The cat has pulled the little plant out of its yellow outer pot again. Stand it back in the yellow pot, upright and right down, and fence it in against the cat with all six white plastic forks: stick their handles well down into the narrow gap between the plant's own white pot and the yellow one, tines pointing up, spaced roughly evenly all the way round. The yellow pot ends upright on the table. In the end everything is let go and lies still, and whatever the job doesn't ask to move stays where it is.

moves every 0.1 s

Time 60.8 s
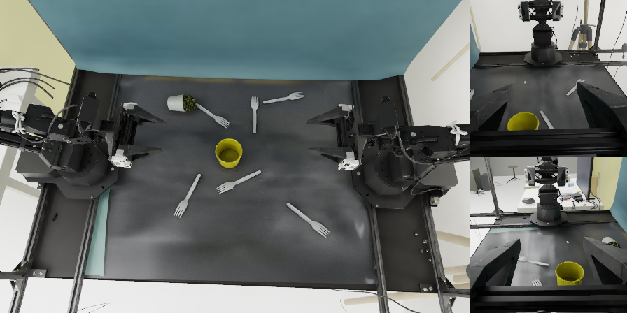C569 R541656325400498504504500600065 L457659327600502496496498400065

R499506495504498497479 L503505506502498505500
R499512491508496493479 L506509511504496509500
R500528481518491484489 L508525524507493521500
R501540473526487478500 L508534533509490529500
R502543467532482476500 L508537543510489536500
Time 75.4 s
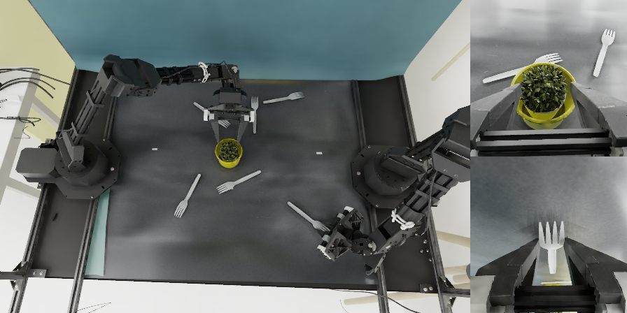C569 R563730284461586532436500423024 L493710345498545411400493499051

R484459514500523510490 L500493531516493512500
R471457516497536518490 L500498530524489515500
R462461518494545523490 L500497528530486517500
R458466518493547527490 L500496527533484516500
R458470519493547528490 L499498525534484515500
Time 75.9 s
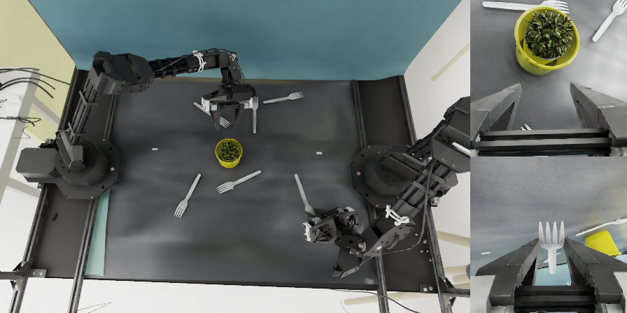C569 R551715293462576552408473472024 L491713359497574433409470471051

R458472518493545530490 L498501522534483514500
R458472519493544532490 L497503520534482513500
R458470519493543535490 L496502521534481510500
R459470520493542536490 L496501522533482508500
R459469520492541538490 L496500521531484505500
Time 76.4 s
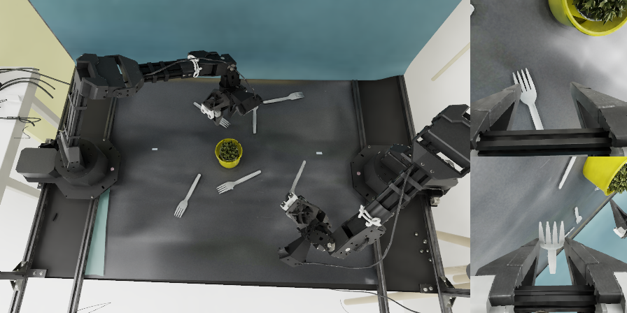C569 R536705301468564570437431535024 L488717369492596474430476432051

R459468522493540540490 L497499520529486503500
R459468522494539541490 L498497516524490500500
R461469524495538542490 L498496513521492499500
R461469524496536544490 L498495510516494499500
R461469524496535546490 L500494507513496499500
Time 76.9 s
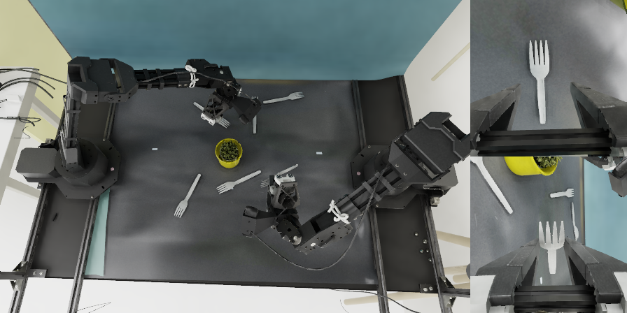C569 R521694311476552582517419556024 L485720375489599503443496418051

R461468525496533547490 L502493504508499498500
R461467525497532548490 L503492501505500497500
R461466526497531549490 L505490500503501497500
R462466525497529550490 L506490499503501497500
R462468525496526550490 L505490499502501497500
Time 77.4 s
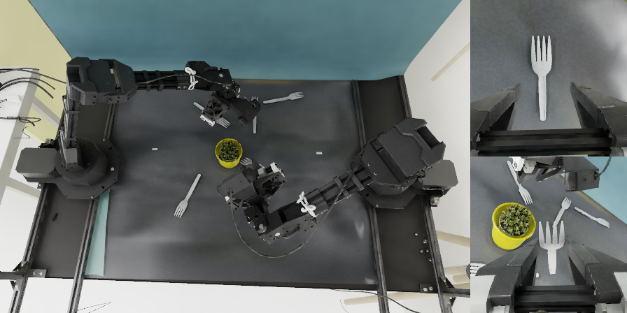C569 R506685321484542590586461533024 L485720376489599506444499417051

R463470525497524549490 L506490499502501497500
R471484522498518538490 L505492499502501498500
R479497518499513528490 L503496500
R487500511500507516490 L502497500
R492498507500504508490 L501498501
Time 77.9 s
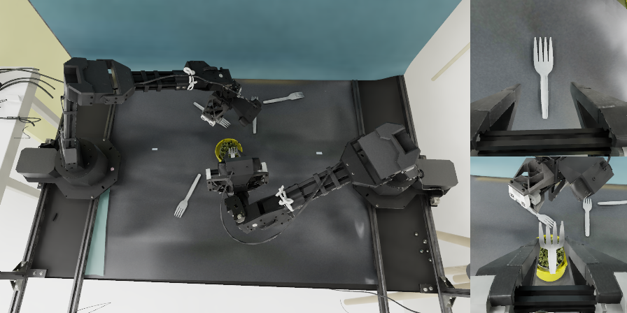C569 R497685327487537592599502513024 L486718375491599508443501418051

R495492505500502505490
R496490505500501504490
R496488505500501504490
R496488505500501504490
R496488505500501504490
R497488505500501504490
R497490504500501503490
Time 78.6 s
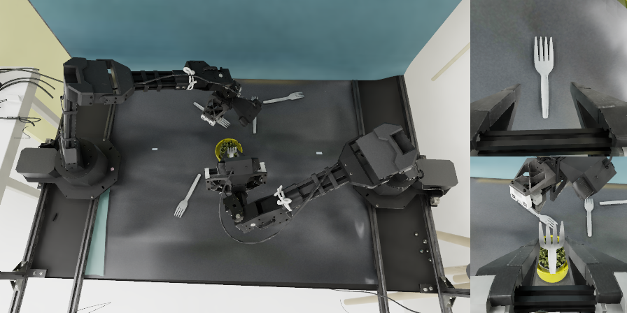C569 R496685328487537592599504512024 L486718375491599508443501418051

R499491503
R499493501
R500495500
R500495500
R500496500
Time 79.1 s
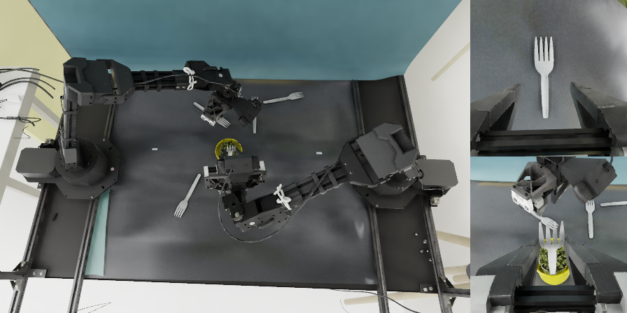C569 R496684328487537592599505512024 L486718375491599508443501418051

R500497500
hold
hold
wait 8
R501500501502500500490 L500505501504500506493
R500499502503500499490 L499509502508500513493
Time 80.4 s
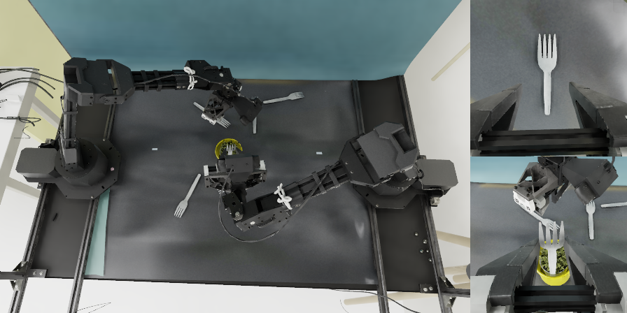C569 R496683328487536592599506512024 L486717376488599511444503417047

R500502501503500498490 L499520501510501517500
R500506500 L499528498510502519500
R500509500 L498530500508501515500
R499511499 L498529500506501512500
R499512500 L498527501503501507500
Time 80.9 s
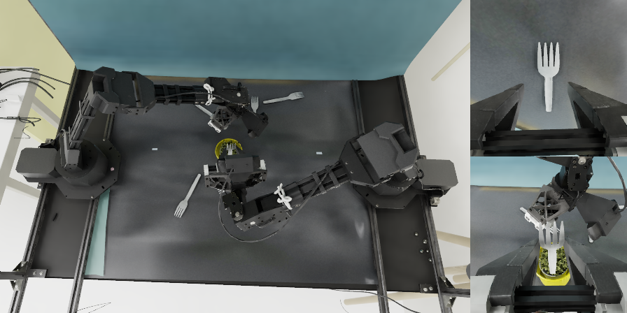C569 R496682328487535593599506512024 L486725376470592524443503418045

R499514500 L497525501501501505500
R499516500502500497490 L498521499
R499517500502500497490 L498518499
R500517500502500497490 L498515499
R499516499 L497513499
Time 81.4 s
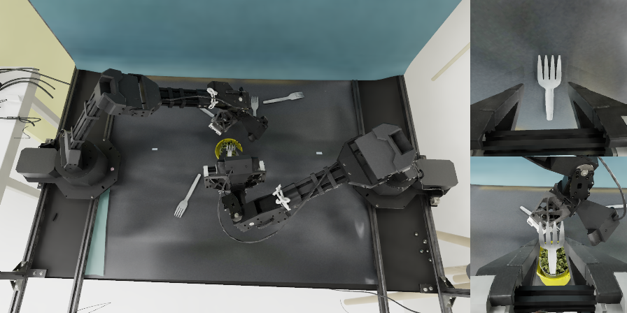C569 R496684328487534593599505512024 L486729377469592525442502418045

R500517499501500497490 L497511499
R500517500501501497490 L497510499
R500519499501500497490 L496510498
R500518500501501497490 L497510499
R499520500502501497490 L497510499
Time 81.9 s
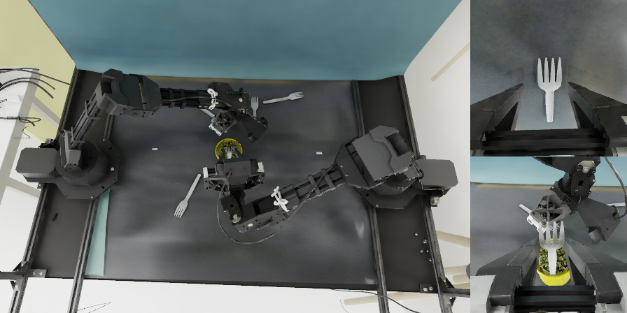C569 R495686328488534593599504511024 L486730377468592525442502418045

R500524500503501497490 L498507499
R499529500504501497490 L499504498
R499533500504501497490 L499502499
R499533500504501497490
R500530500504501497490
